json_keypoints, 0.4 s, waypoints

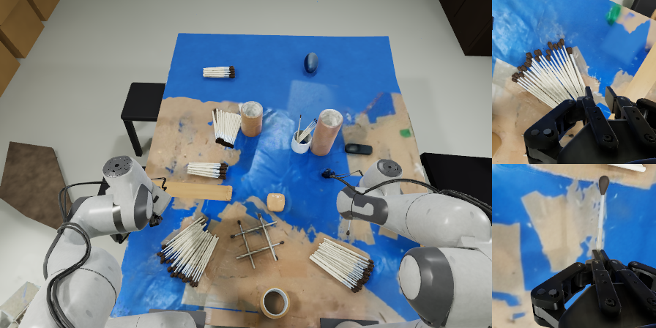R 451 -335 75, -1 0 -100, 25 97 0, 6. L 353 368 208, 0 -1 -100, 93 35 0, 25. Camera 43 51 1140, 49 3 -87, 5 -100 0
{"right": {"points": [451.9, -335.1, 195.3, 447.5, -347.5, 75.3, 453.9, -322.7, 75.2]}, "left": {"points": [353.3, 369.0, 327.9, 374.1, 376.1, 207.8, 332.4, 360.3, 207.9]}}

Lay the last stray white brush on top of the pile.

{"right": {"points": [403.3, -180.1, 193.3, 402.7, -190.3, 73.3, 403.2, -170.3, 73.3]}, "left": {"points": [353.3, 369.1, 328.0, 374.1, 376.1, 207.9, 332.6, 360.4, 208.0]}}
